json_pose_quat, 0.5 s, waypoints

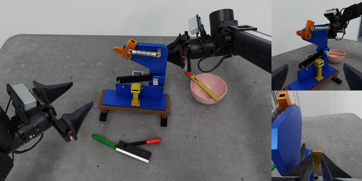R 490 -78 191, 10 96 -25, 99 -13 -10, 12. L 315 122 211, 67 -74 1, -74 -67 1, 80. Camera -39 -9 618, 67 0 -74, 0 -100 0
{"right": {"position": [0.490, -0.078, 0.191], "rotation": [0.433, -0.612, -0.500, -0.433], "gripper": 0.012}, "left": {"position": [0.315, 0.122, 0.211], "rotation": [0.289, 0.645, -0.283, 0.648], "gripper": 0.080}}

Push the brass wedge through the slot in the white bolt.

{"right": {"position": [0.489, -0.077, 0.192], "rotation": [0.436, -0.608, -0.501, -0.436], "gripper": 0.000}, "left": {"rotation": [0.289, 0.645, -0.282, 0.649]}}
